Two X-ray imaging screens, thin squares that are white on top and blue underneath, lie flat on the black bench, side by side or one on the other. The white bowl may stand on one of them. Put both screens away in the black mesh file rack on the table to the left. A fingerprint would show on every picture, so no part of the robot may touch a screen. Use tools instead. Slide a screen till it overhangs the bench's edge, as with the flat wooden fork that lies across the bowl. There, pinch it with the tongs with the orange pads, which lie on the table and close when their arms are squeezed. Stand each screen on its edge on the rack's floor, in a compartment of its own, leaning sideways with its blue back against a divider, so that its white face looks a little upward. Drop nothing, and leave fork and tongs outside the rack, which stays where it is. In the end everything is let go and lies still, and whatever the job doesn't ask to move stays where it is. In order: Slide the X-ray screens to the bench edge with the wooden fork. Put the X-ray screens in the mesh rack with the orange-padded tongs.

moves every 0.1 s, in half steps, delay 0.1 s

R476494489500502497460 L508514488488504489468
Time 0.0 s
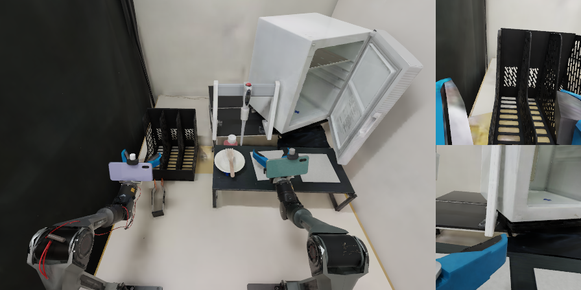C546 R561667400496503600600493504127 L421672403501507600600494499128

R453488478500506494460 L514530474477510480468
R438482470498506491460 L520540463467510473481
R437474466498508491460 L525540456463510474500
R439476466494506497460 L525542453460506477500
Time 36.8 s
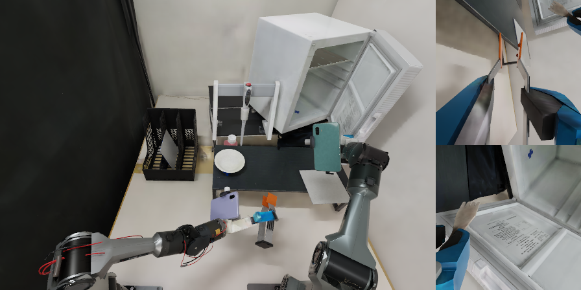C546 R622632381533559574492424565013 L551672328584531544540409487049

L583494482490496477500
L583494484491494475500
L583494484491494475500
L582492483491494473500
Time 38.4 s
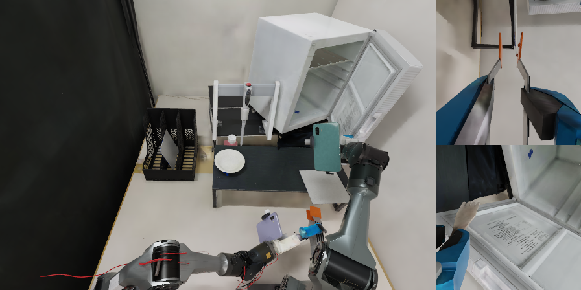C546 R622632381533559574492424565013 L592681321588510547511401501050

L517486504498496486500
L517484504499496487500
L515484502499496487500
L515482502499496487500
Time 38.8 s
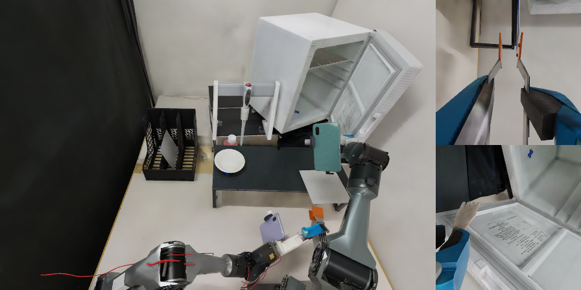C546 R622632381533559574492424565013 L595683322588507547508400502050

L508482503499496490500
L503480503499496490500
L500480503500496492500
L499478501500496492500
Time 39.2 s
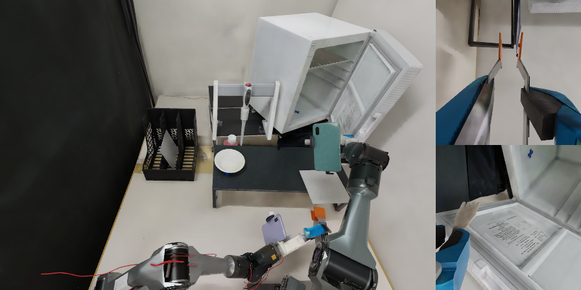C546 R622632381533559574492424565013 L596683322588506548506400502050

L499480501499496493500
L497480503499496493500
L497482503500498494500
L499486501
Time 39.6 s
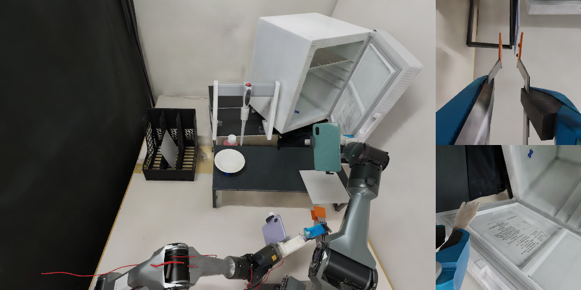C546 R622632381533559574492424565013 L596682322587504549504400502050

L499492501
L500494500
L500496500
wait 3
L510496502
L520494504
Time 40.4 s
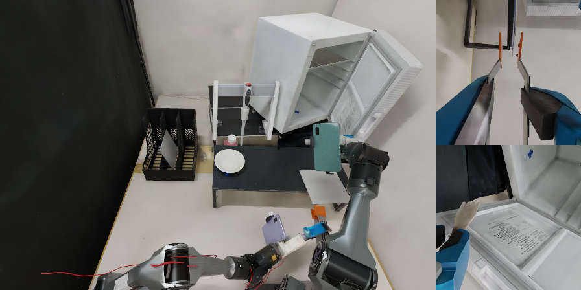C546 R622632381533559574492424565013 L596681322587503549503400502050

L521496511
L515514516
L509528519500500506500
L504532523500500508500
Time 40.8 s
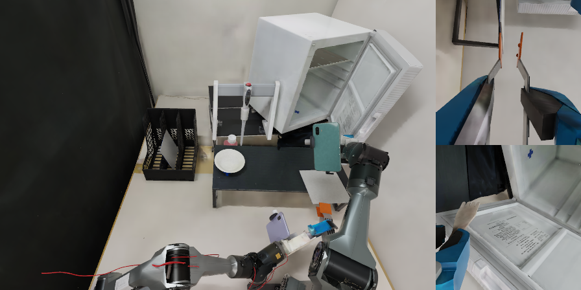C546 R622632381533559574492424565013 L600677322587500549499400502050

L503528527501500507500
L504524526501500507500
L507518532
L508514536
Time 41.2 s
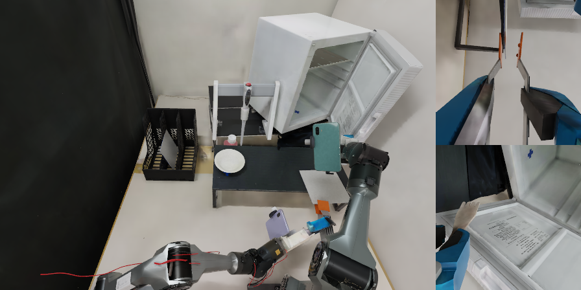C546 R622632381533559574492424565013 L600677326587501549500400502050

L508512536
L507512534
L506516524
L503518516
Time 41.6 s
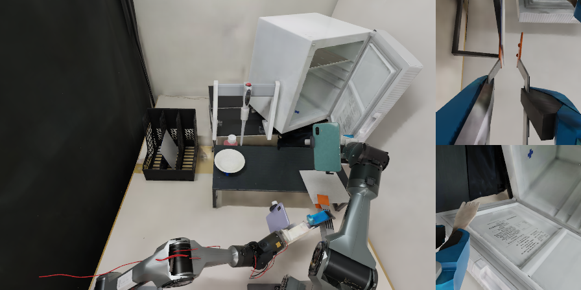C546 R622632381533559574492424565013 L601676331587501549501400502050

L502518509
L503518506
L503518506
L503518506
L503520506
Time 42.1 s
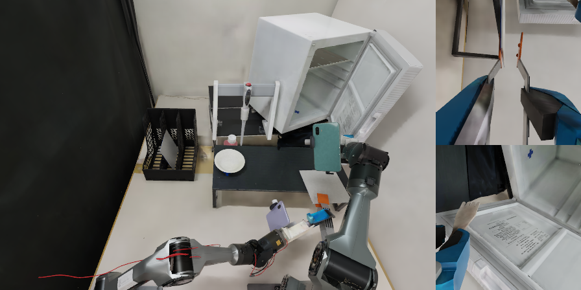C546 R622632381533559574492424565013 L601677332587502549501400502050

L501516504
L500512503500500503460
L499506501500500500460
L500502500500500500464
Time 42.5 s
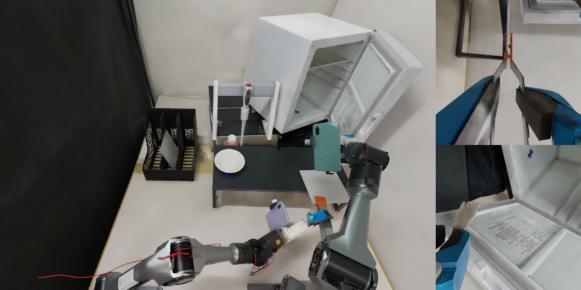C546 R622632381533559574492424565013 L601678332587503549502400502037

L500504500500500500464
L500502500500500500464
L500486497
L499468493
L499454490
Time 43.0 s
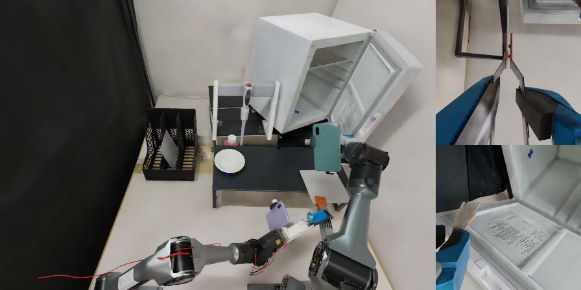C546 R622632381533559574492424565013 L601678332587503549502400502037

L499440487
L499444493
L500450494
L500456494503500494490
